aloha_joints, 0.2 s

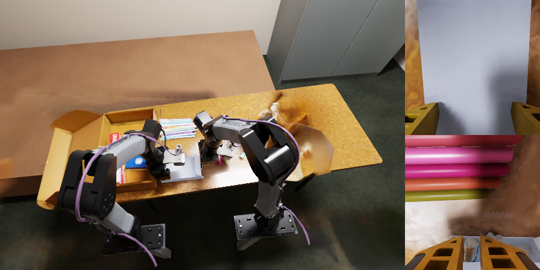R joints 28 105 61 -41 -13 115, 270 -43 26, -3 24 -97, -100 -6 1, 10. L joints -17 93 49 -41 18 73, 246 104 41, 0 -32 -95, -100 1 0, 60. Camera -128 -14 854, 53 -3 -85, -10 -99 -2
[-0.288, 1.618, 0.856, -0.719, 0.307, 1.271, 0.64, 0.495, 1.829, 1.059, -0.711, -0.225, 2.009, 0.11]

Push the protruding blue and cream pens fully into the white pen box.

[-0.287, 1.623, 0.851, -0.718, 0.296, 1.272, 0.65, 0.516, 1.777, 0.999, -0.722, -0.192, 1.986, 0.05]
